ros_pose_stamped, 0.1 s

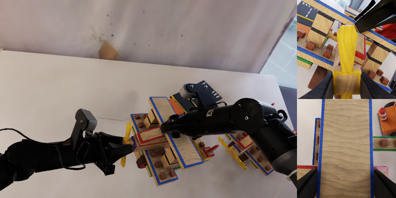R 278 -72 261, 26 57 -78, 45 -79 -43, 63. L 207 53 257, 44 -79 -43, -67 -61 42, 31. Camera 2 -36 733, 60 8 -79, 13 -99 0
right_pose: {position: {x: 0.2780, y: -0.0719, z: 0.2609}, orientation: {x: -0.925, y: -0.185, z: -0.194, w: 0.270}}
right_gripper: {position: 0.0632}
left_pose: {position: {x: 0.2074, y: 0.0535, z: 0.2565}, orientation: {x: 0.811, y: -0.240, z: 0.382, w: 0.373}}
left_gripper: {position: 0.0305}

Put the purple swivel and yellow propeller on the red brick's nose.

right_pose: {position: {x: 0.2780, y: -0.0719, z: 0.2609}, orientation: {x: -0.925, y: -0.184, z: -0.194, w: 0.270}}
right_gripper: {position: 0.0225}
left_pose: {position: {x: 0.2075, y: 0.0536, z: 0.2564}, orientation: {x: 0.841, y: -0.060, z: 0.291, w: 0.453}}
left_gripper: {position: 0.0000}
